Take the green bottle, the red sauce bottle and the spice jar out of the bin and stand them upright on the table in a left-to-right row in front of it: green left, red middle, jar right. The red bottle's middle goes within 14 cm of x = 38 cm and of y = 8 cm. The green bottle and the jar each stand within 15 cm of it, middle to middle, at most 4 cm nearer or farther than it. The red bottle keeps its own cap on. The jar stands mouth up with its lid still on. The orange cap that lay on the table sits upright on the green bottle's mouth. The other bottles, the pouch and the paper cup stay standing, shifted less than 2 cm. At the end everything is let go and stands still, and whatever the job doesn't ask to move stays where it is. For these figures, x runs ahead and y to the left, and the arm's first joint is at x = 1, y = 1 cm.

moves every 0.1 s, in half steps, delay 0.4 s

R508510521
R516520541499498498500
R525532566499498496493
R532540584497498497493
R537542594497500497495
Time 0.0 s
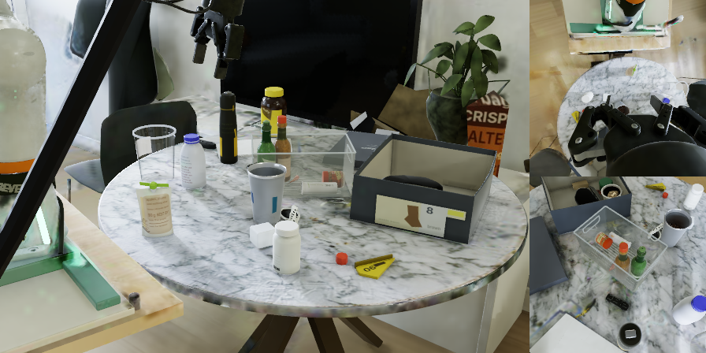C522 R476562519476597501448486585088e386464474

R542542596
R544540598497502497500
R546540597
R536528575
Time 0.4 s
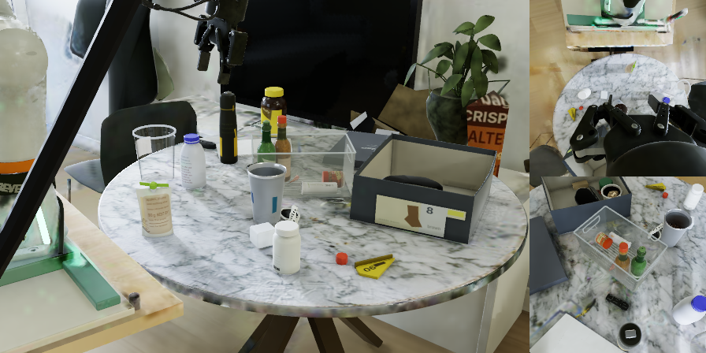C522 R478566527478598500446488583081e391463477

R536528577499504498491
R539528580499504496491
R540532591499502496494
R531526574
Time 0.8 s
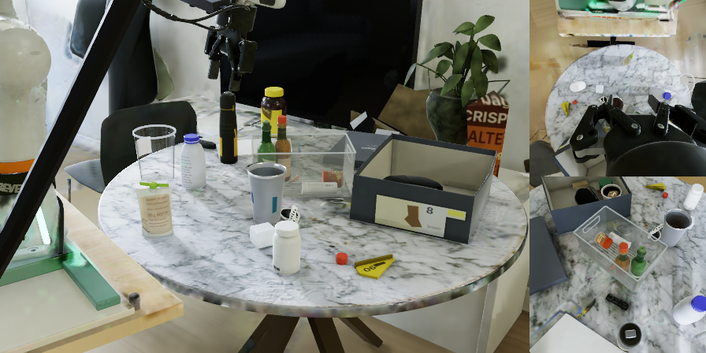C522 R482573539480598498444490582081e400463484

R532530578499504498495
R537532581499504496500
R541534592
R534526576
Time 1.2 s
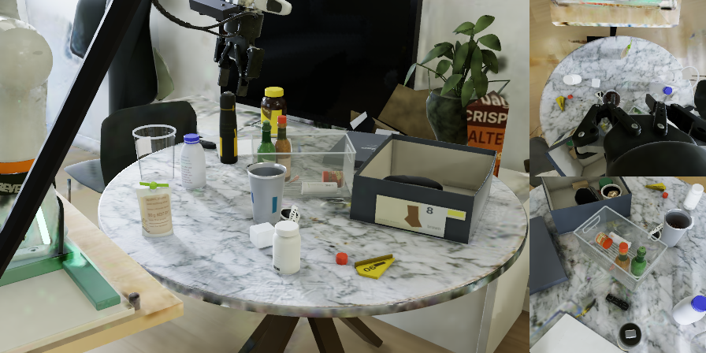C522 R486578548481598496443492582072e407463490

R535530580499502498500
R538532583501502496500
R541536592
R533528574
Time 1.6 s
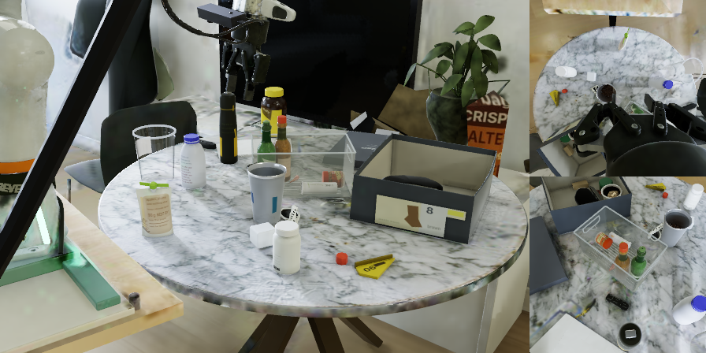C522 R489582558483598495442494581067e414465497

R534530578499504496491
R537532581499502496491
R541536592498502494494
R535528573
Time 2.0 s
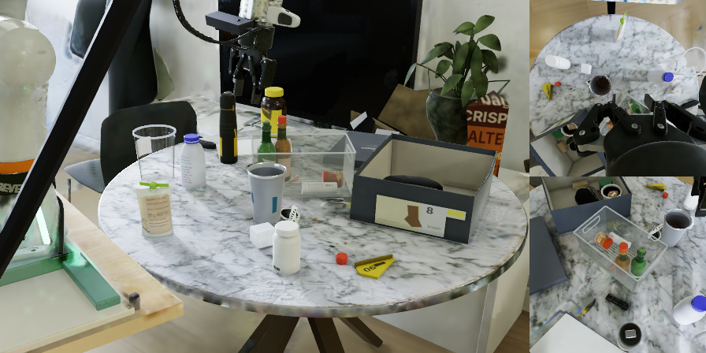C522 R493587568484599495441495581067e420468504

R537530571496502495500
R537528564496502495500
R538524562496502495500
R535522559496502495500
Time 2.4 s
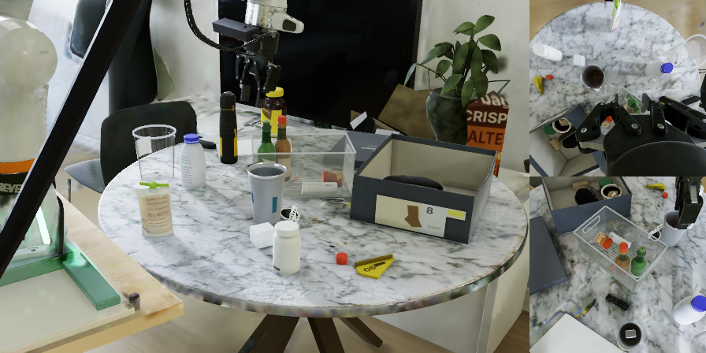C522 R496592578485599494440496580058e425472511

R531518552496502495500
R523512537496502495500
R521508531497502497494
R518504526497502497494
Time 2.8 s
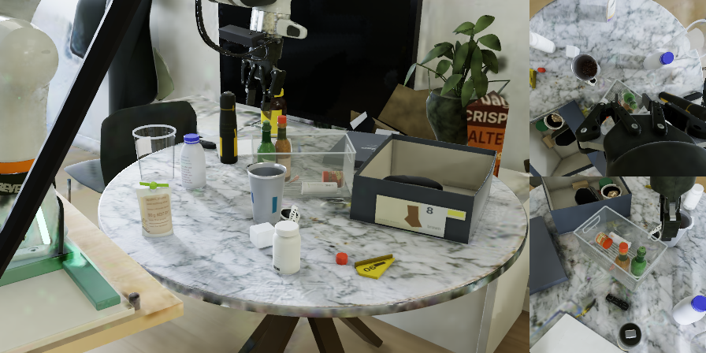C522 R499596586486599494440497580058e430477517

R517504524497502497495
R515504525
R515504523
R515504523
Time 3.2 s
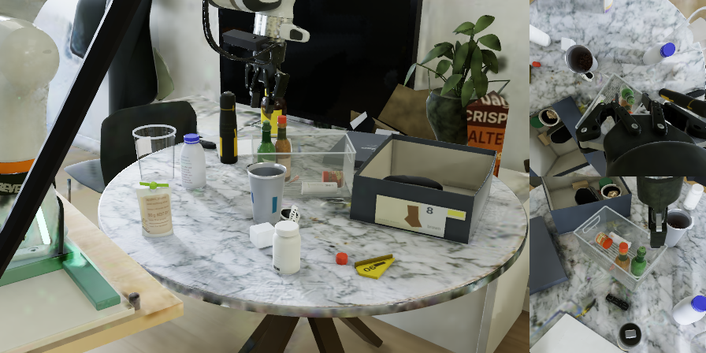C522 R501599591487599493439498580055e433481520

R514502519
R510500514
R509498510
R506496507
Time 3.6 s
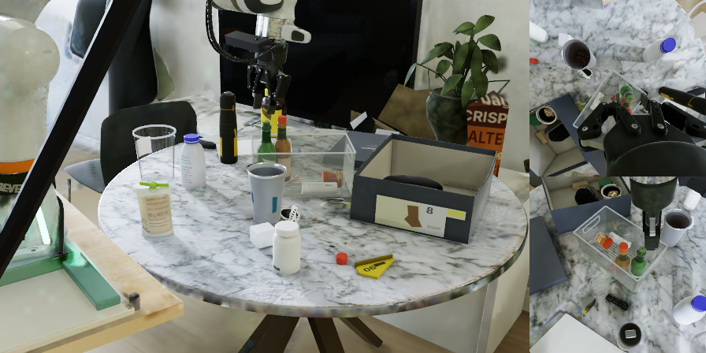C522 R502600594488599493439498579052e434482522

R505494505
R505494503
R505492503
R503494503
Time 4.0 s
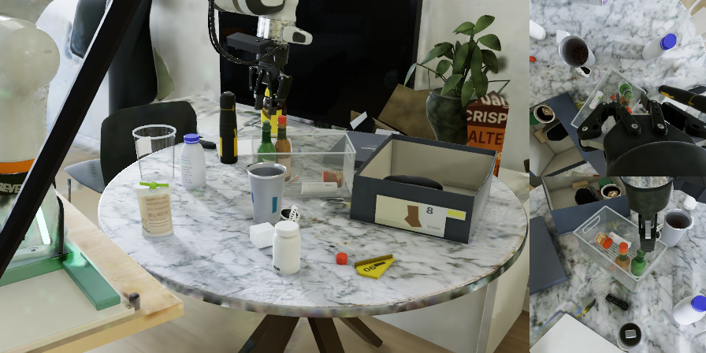C522 R503601595488599494439498579052e435484523

R503494503
R503496503
R502496501
R502496501
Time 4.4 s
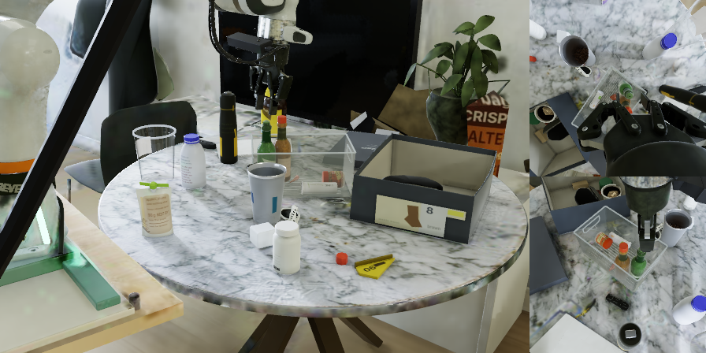C522 R503601595488599493439498580052e435484523

R502496501
R502496501
R502496501
hold
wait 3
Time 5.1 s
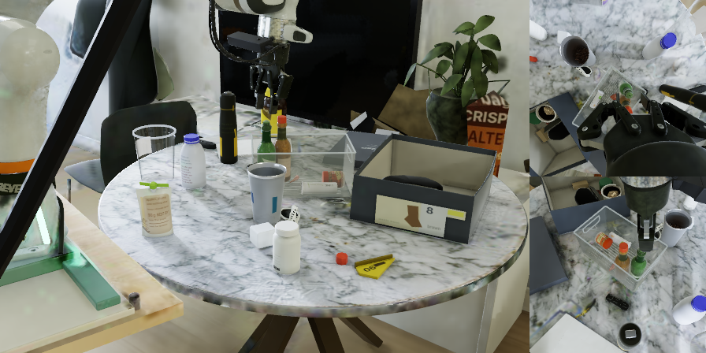C522 R504601596489599493440499580052e435484524

hold
hold
hold
hold
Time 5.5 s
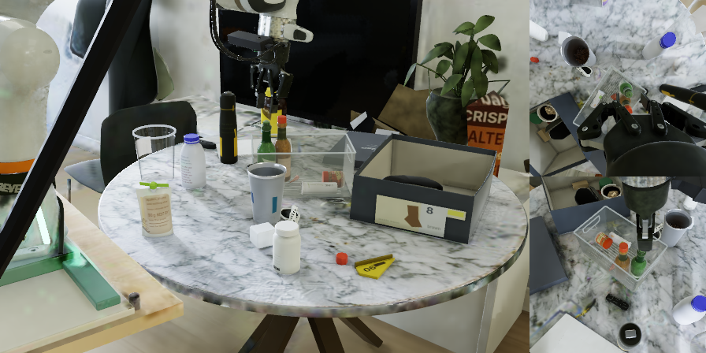C522 R504600596489599492440500580052e436484524

R500516506
R501532512
R504556513
R506574515
R508574512
R510568512
R509552510
R509540510
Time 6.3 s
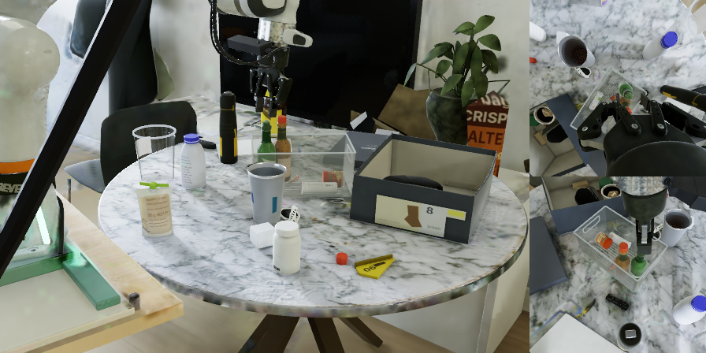C522 R503604596487599491440500580052e437486525

R509524510503500495460
R507512510503500495460
R507504509503500495460
R507502509505500495463
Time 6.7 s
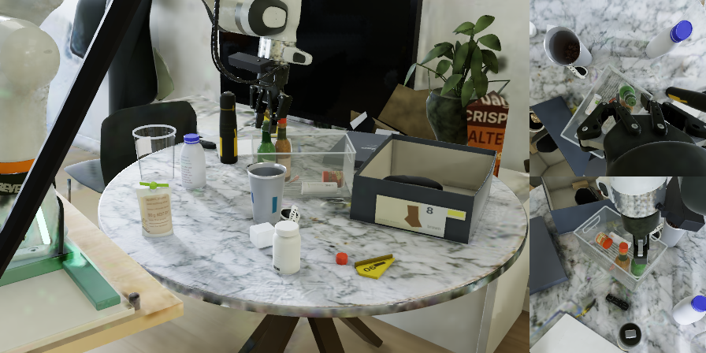C522 R503614596487599490440500580052e439490528

R508502506505500495473
R508502506503500495476
R507502504503500497476
R507502504503500497476
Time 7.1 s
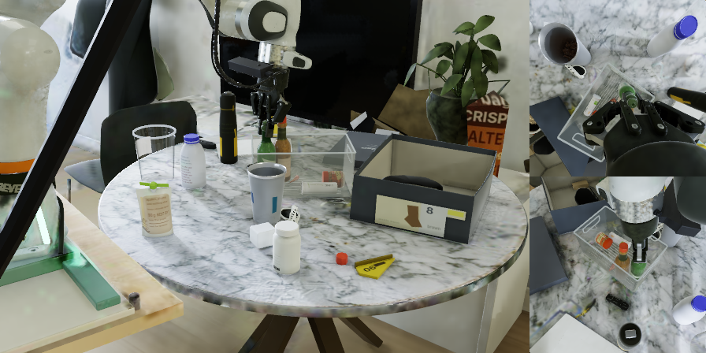C522 R503616597487599490440500580026e440491529

R507502504
R507502504
R507502504
R507502504
R505484495
R500466484
R497430474
R493394467
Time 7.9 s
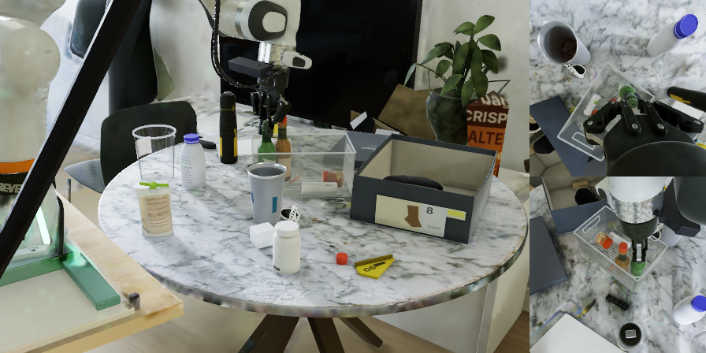C522 R504616597488599490440500580025e440491529

R488362466
R483342468
R479342469
R480350472
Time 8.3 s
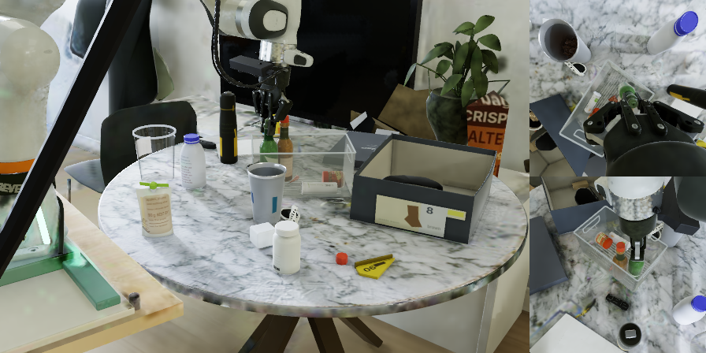C522 R505614598489599492440500580025e439490528

R480378474
R485404477
R488440479
R489466482
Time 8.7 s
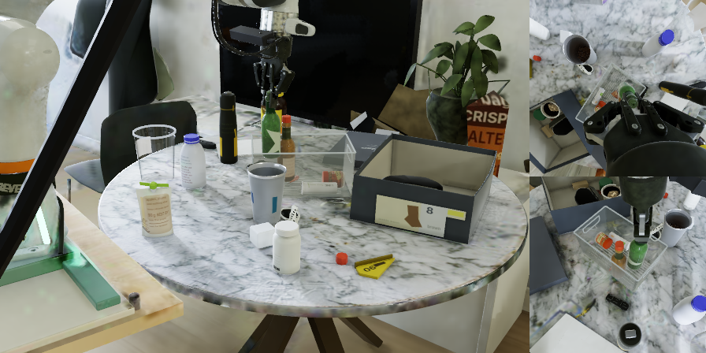C522 R506595597490599493441500581025e435483523

R491482482
R491486484
R491486484
R491486484
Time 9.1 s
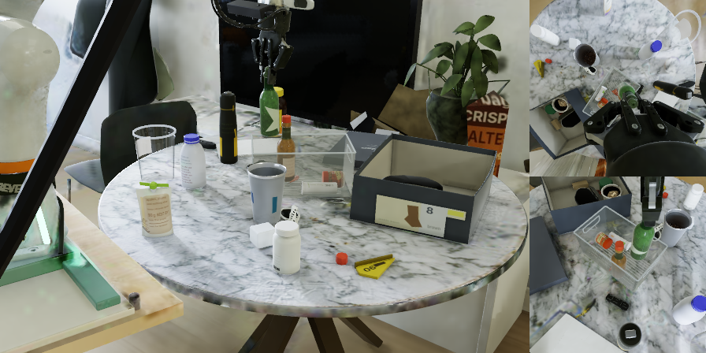C522 R505582596490599493441500581025e431479519

R491486484
R491486484
R491486484
R492486488
R495486491
R496488495
R499492496
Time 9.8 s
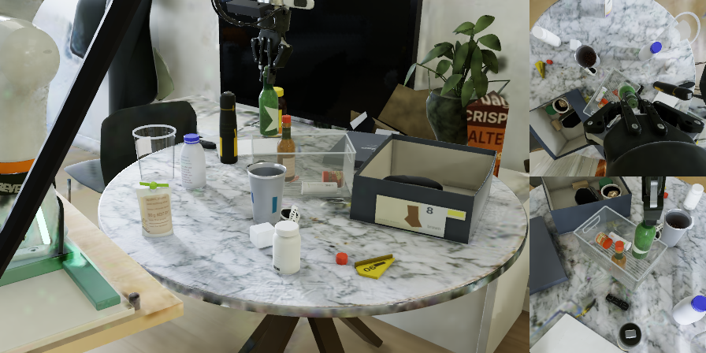C522 R504582595490599492441500581025e431479519

hold
hold
R500504500
R498506501
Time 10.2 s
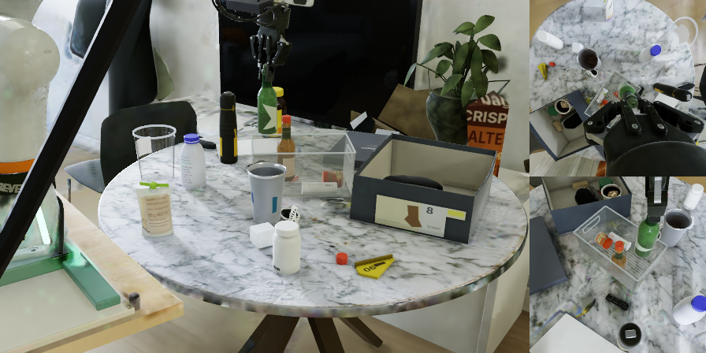C522 R503580594489599491441500580025e431478518

R498506501
R498506501
R498506501
R498506501
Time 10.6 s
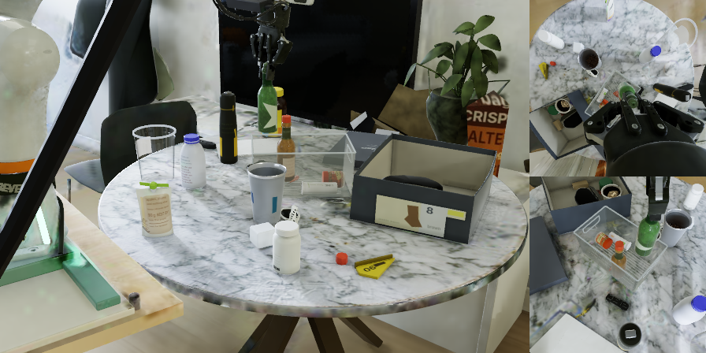C522 R504580593489599491440500580025e430478518

R498506501
R498504501
R499504502
R499504502
hold
R478502489502496499490
R458502476502492499490
R435500462501490498490
R419496454503490497490
R409492449503490495490
R403490444505488495490
R405492442505486495490
R405492442505486495490
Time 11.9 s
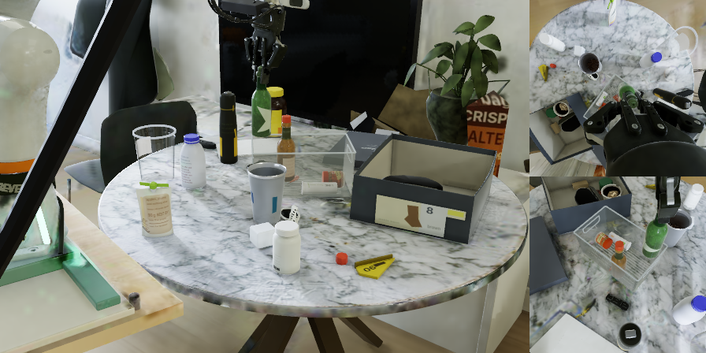C522 R499581590487599490437500578025e428476516

R429494455505490495490
R429502462505482495490
R427510469505474495490
R431514476505474495490
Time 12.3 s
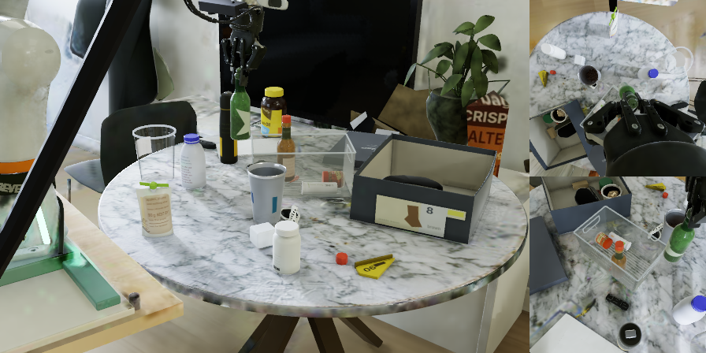C522 R486581583487599489433500574025e420470509

R429528485505478495490
R429540491505482495490
R426552496505484495490
R446540499505488495490
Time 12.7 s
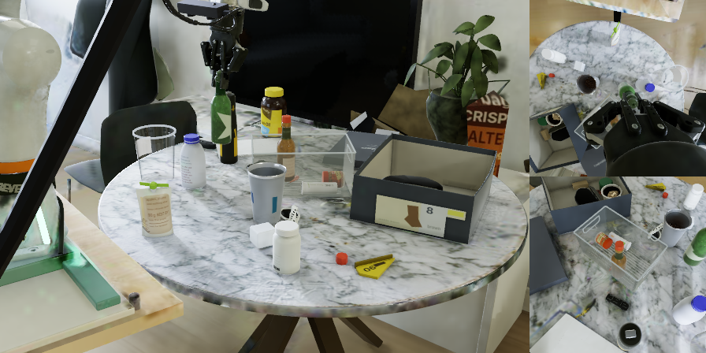C522 R475581576488599488426500568025e413466502

R446542501505488495490
R445544503507488494490
R437550505507488494490
R449538504505490495490
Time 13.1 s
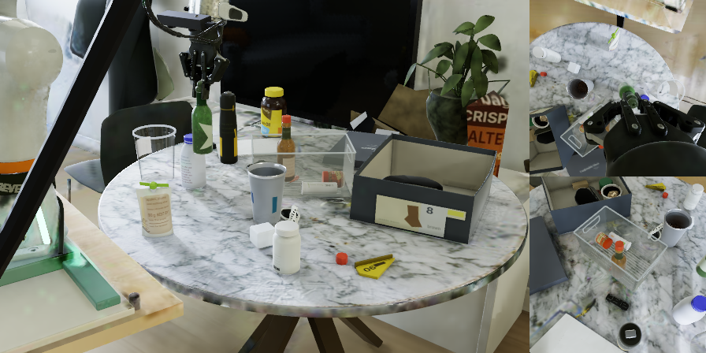C522 R464588575489599487420499560025e409465500

R449542504505490495490
R452548505505488496490
R448556506505488496490
R460546507505490496490
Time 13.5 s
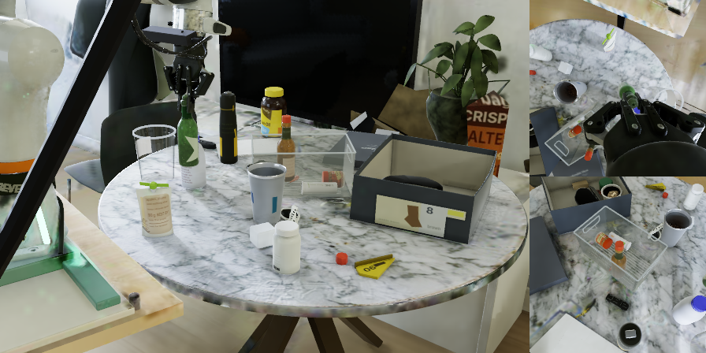C522 R456596574491599487417500555025e407465500

R470550511505494496490
R482548511505496496490
R487550512
R489546513
